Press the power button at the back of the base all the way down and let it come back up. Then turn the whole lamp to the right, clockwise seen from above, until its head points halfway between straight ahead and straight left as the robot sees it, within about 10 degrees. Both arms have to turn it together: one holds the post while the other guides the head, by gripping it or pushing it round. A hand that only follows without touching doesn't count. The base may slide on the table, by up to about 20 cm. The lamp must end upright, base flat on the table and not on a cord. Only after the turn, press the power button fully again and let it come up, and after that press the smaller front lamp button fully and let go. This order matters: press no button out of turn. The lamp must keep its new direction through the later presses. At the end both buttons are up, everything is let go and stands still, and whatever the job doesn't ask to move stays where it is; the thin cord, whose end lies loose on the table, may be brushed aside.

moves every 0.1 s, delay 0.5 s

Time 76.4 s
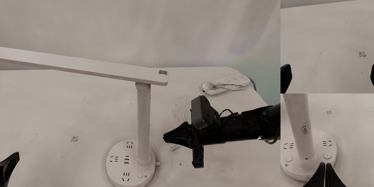C540 R515593314413547518521502598000 L418582297498543590600508498100

R490503504
R480506508501501501500
R471510511
R468513513501503500500
R468516512501503499500
R469519510501503498500
R480514507501503498500
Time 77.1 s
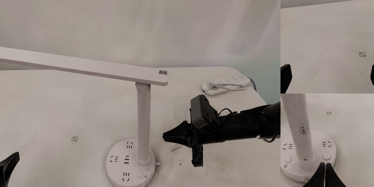C540 R514593315413546517520503598000 L418582297498543590600508498100

R488515505501502498500
R493518504
R495515503
R497514503
R498513502
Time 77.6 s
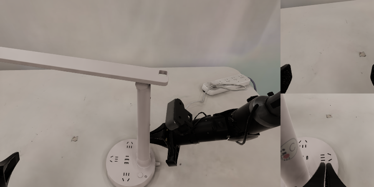C540 R501599317413546517521504598000 L418582297498543590600508498100

R499510502
R499508501
R498507500
R498508500
R498508500
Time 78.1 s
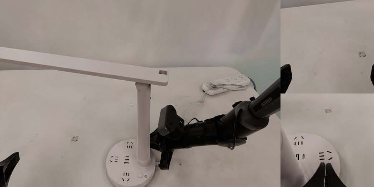C540 R499605318414547518522504597000 L418582297498543590600508498100

R499508500
R499509499
R500509499
R500508499
R501508499
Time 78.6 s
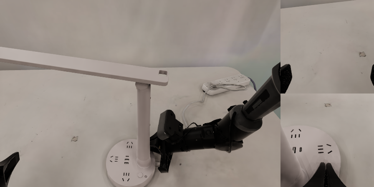C540 R499609318414547518522503597000 L418582297498543590600508498100

R502508498500501497500
R502508498500501497500
R502508498499501497500
R502508498499501497500
R502507497499501497500
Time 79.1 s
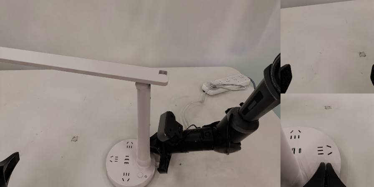C540 R498610319412545519522502598000 L418582297498543590600508498100

R503507498499501497500
R503507497498500497500
R503506498
R502506497
R505492497499501499500 L511498504496503494500
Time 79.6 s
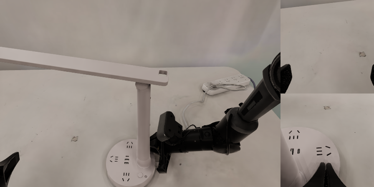C540 R498610319413544520522501597000 L418582297498543590600508498100

R509478496499502500500 L523497507492506489500
R516466494500505502500 L532491513492508483500
R519457493502507505500 L535484519494508481500
R512461496503505506500 L525485516497505485500
R513462494504507507500 L523484521498502484500
R518463491504509508500 L523484526498501481500
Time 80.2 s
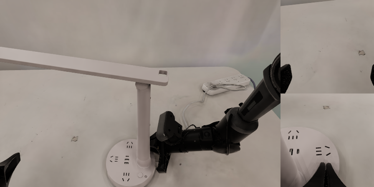C540 R499610319414546520524501597000 L419583297500546589600505497100

R522462485505513508500 L526485533498499477460
R521461483507515508500 L525486537500497475460
R514459480509516508500 L528488530504496477460
R509460478510515506500 L530490523509496478479
R502460476510513507540 L532487510511498479492
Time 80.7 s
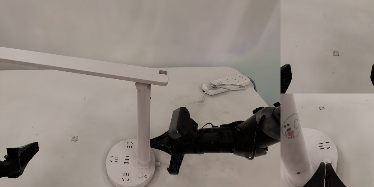C540 R507601315417548528533503594000 L430581302518554582598484490100

R496461474509510507540 L532485500511500479500
R488460480506508512540 L530481493508502477500
R483459487502507515540 L528479489505503477500
R477465505501505514536 L526479486501503476500
R473471520502504511520 L524479483499504476500
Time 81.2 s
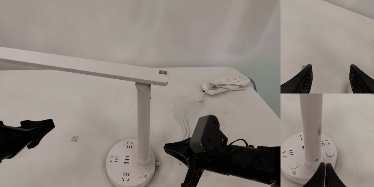C540 R515591305423544547551498586005 L443577313533544584589455489045

R469476532505504509506 L519478484496502476500
R467481536506504507500 L516478486494502477500
R466482536507503506500 L512472490493500477500
R465481536508503507500 L510466493494499477500
R474479526508501507475 L506459497495497476500
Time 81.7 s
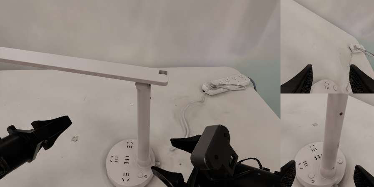C540 R511583298426538555560501580077 L456570309548526583570432481045

R484477517507501508475 L502457500495496477500
R490475510507500508460 L499457502495495478500
R491475507507500507470 L497461503495495481500
R491475507507500508484 L496467503496495484500
R493475508507500508495 L496478502498497489500
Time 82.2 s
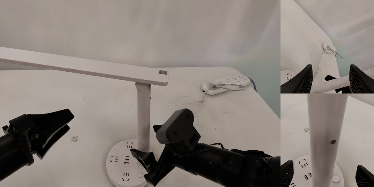C540 R500586309429541558564501577074 L463560303557515580544411486045

R493476508507500507495 L496482501498497491500
R493477507506500507495 L496484501499498492500
R494478507506500507506 L496483502499498493500
R495480506505500507500 L496485502499498494500
R496483504504500506500 L497486501499498494500
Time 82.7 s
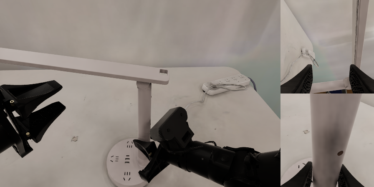C540 R499586310429540558564501577032 L463545304555506583520402494045

R497489501502500504500 L498488500499499495500
R498495499 L497488500500499495500
R499497499 L497488501500499495500
R499497499 L497491501500499496500
R499498499 L498493500500499497500
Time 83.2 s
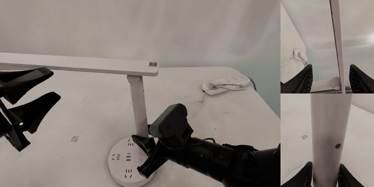C540 R497583312428536560564499577032 L462540305553503585512401496045

L499495499
L499495500
L499496500
L500496500
L500497499
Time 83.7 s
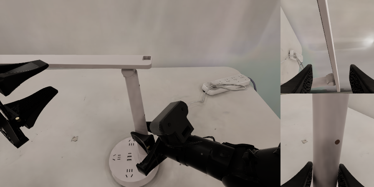C540 R497582312427534560564500577032 L461537305552501586507400497045

L500498499
hold
hold
hold
hold
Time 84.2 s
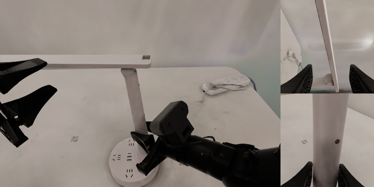C540 R497582312427533560564500577032 L461536305551501586506400497045

R503502499
R505504497501500501500
R507506496
R509509495501500502500
R508510496
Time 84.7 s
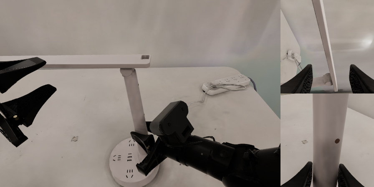C540 R497582312427533560564500577032 L461536305551500586506400497045

R508512496
R508512496500499499500
R507512496
R507512496500499499500
R507512495500500500500
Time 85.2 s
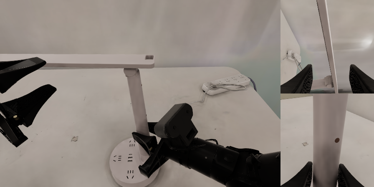C540 R498581311426529561564501577032 L461536305551500586506400497045

R506511496
R505510496
R504510498
R504510498498500497500
R504510498498500497500
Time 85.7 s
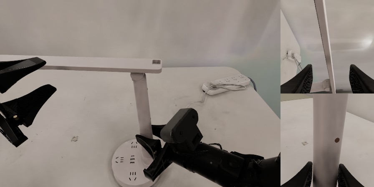C540 R500583311426527561564501577032 L461536305551500586506400497045

R504510498498500497500
R504509498498500497500
R503509498498500497500
R503509498498500497500
R502508498
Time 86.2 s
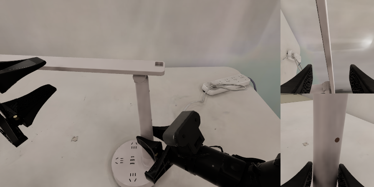C540 R500583310425525561563502577032 L461536305551500586506400497045

R502508498
R502508498
R502507499
R502507499
R501507499
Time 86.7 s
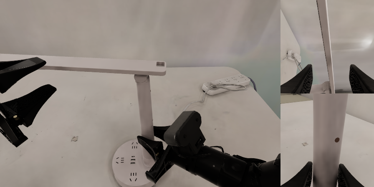C540 R501583310425525561564502577032 L461536305551500586506400497045

R501506499
R501506499
R501506499
R501505499
R501505499
R501505499
R501505499
R501504499499500499508
R501504499
R500502499499500499509
R499497501
R499496501501500501514
R498496501
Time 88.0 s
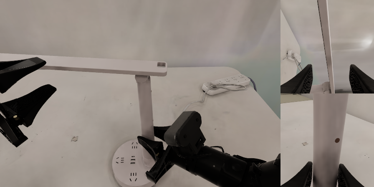C540 R501583310425526561564502577032 L461536305551500586506400497045

R498493502501500500509
R497490502
R496487504501500500500
R494484505500500499500
R494484505
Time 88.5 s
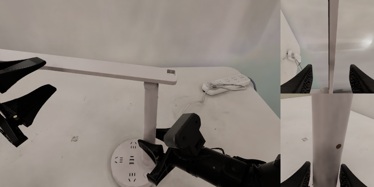C540 R502585310426529561564502577040 L461536305551500586506400497045

R494485504500499499500
R496488502
R496490501
R497492501
R497492501502499503500
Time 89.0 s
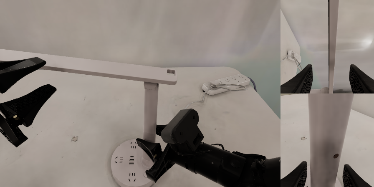C540 R501584311428532561565501576045 L461536305551500586506400497045

R497491501502500503500
R497491501502500503500
R497491502502500502482
R498493502502500502482
R499495501501500502490
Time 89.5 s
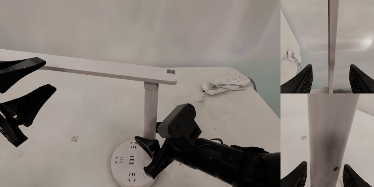C540 R501583311428535560564500577045 L461536305551500586506400497045

R500498500
R500498500
R500498500
R500498500
R500498500
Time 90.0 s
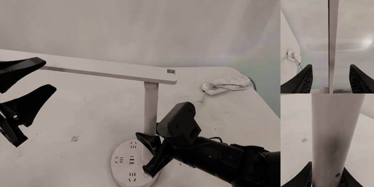C540 R500581311427533560563500577030 L461536305551500586506400497045

R500498500
R499498501
R499498501
hold
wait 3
L498499508500497500500
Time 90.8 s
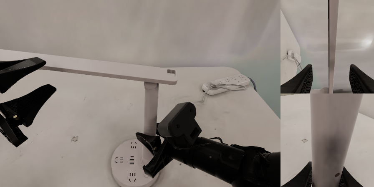C540 R500581311427533560564501577030 L461536305551500586506400497045

L497498515500494500500
L496498523500491500500
L500498526501491500500
L501499525501491500500
L500499524501491500500
L500499516500494500500
L499499509500497500500
L499500504
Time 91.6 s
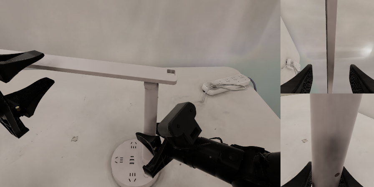C540 R500581311427533560564501577030 L459535310543500590505400497045

L500501503
L502502502
L502502501
L503502501
L502502500
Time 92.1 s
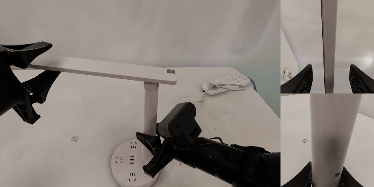C540 R500581311427533560564501577030 L459535317536499593505400497045

L501501500500500500462
L500500500500500500463
L500500501500499500477
L499499500
L498498500
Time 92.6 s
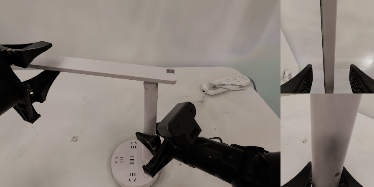C540 R500581311427533560564501577030 L459535317536499593506400497045

L499498500
L498498500
L499498505500501499500
L500498509
L503498515501503499500
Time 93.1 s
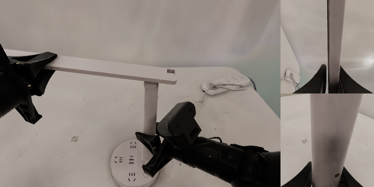C540 R500581311427533560564501577030 L459535317536500593506400498010

L506497520501503499500
R501502499 L509498524501503499500
R501503498 L510498526501503499500
R501503498 L511498527501503499500
R501504498 L512499527501504499500
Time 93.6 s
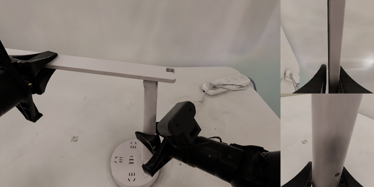C540 R500581311427532560564501577030 L459535319536500593506400498010

R501505498 L509499518500503498500
R501505498 L508500516499504498500
R501505498 L508504515499504499500
R501505497 L509504515498505499500
R501505497 L507504511498503499500
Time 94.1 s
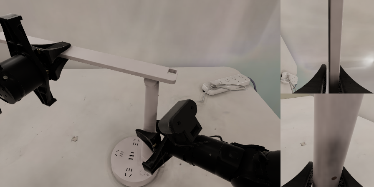C540 R500579312427530561564501576029 L462535329540498592506400496010

R501505498 L506504509498503499500
R501505498 L505504509498503499500
R501505498 L505504509498503499500
R501505498 L505504509498503499500
R501505498 L503504506
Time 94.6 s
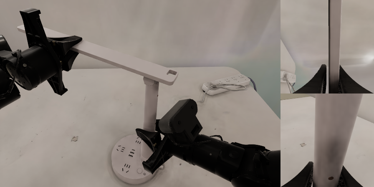C540 R500579312427530561565501576029 L466535336544498590505400495010

R500504498 L503504506498502498500
R500504499 L503504506
R500504499 L502504505
R501504499 L501505504
R500503499 L499505503
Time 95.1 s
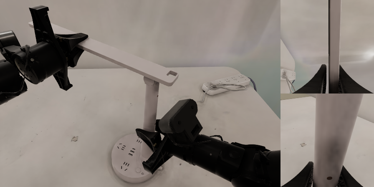C540 R500579312427530561564501576029 L468535339548498588505400495010

R500503499 L499505502
R500503499 L499505502
R500503499 L499504502
R500503499 L499504502
R501502500 L499504501
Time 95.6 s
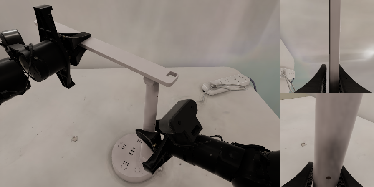C540 R500579312427530561564501576029 L469535340550498587505400494010

R501502500 L499503501
R501502500 L499503501
R501502500 L499503500
R501502500 L499502500
R501502500 L500502500
R501502500 L500502500
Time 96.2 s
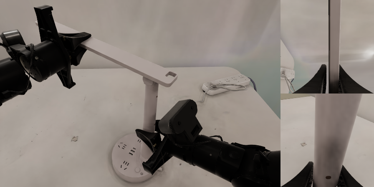C540 R500579312427530561564501577029 L469535340549498587504400495010

R501502500 L500502500
L500502500
L500502500
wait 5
R501501500500500499540 L500501500500501500535
R501501500500500499540 L500501500500501500535
R499495503501501501538 L500499499502501502522
R497487506503501504518 L500495498505501504500
R497486506503501505507 L500494498505500504500
R497487506503501504500 L500494499504500503500
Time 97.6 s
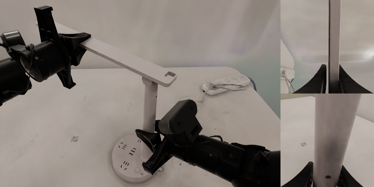C540 R500580311427532560564501577036 L469535341549498587503400497016

R497489504502501504500 L500494499503500501500
R498492503502501503500 L499494499
R503493501 L493493488504500501500
R506492499501500502500 L488493478506500502500
R509493497 L485498468507500506500
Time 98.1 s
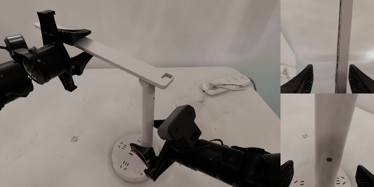C540 R500583310427535559563500578080 L469537341550500587504400498044

R512495495500499502500 L485503465508500509500
R514498492 L488511465508500514500
R515500490 L490519466507500517500
R514500490499499500500 L496527471504502521500
R515502490499499500500 L500532475502503522500
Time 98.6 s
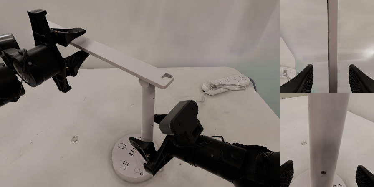C540 R501579312427530561564500577080 L467536336550497587505400494044

R515504489 L505535480501504523500
R515504488499498499500 L508535482501506524500
R514505488 L509535485500506523500
R514507488499498498500 L510534486499507523500
R514509488498498497500 L512534486500508524500
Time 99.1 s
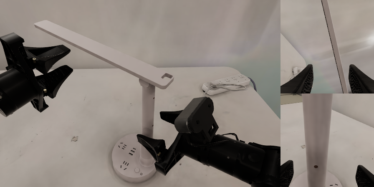C540 R505575310425527561564501577080 L462540323551497586525405482044

R514511489498498496500 L512534486500509523500
R512513490497498495500 L513535486501510522460
R511515490497498495500 L513536486501510521460
R511517492496498494500 L514535486501511521470
R511518493496498494500 L514537486501512521491
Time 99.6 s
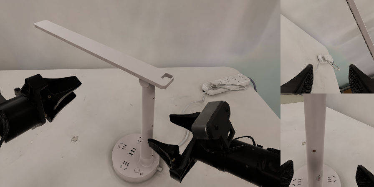C540 R511575307425527560563501578080 L466552316557512581552418475044

R510518495495498494460 L513537486502512521500
R509519496495497494460 L513537485502513520500
R508521498494497494460 L513536483504514520500
R507521500494497494460 L513534483504514519500
R506519502494497495467 L513533483506515519500
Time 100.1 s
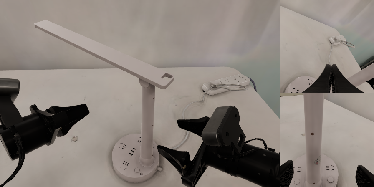C540 R516578305425532558561498579080 L471562310563525573568438462000

R505517504495497495485 L512531484506515517500
R505516505495497496500 L511531484506515517500
R505516506496497496500 L511531483506515516500
R503512504497498497500 L507522487505511511500
R503511503497498497500 L505520489504509509500
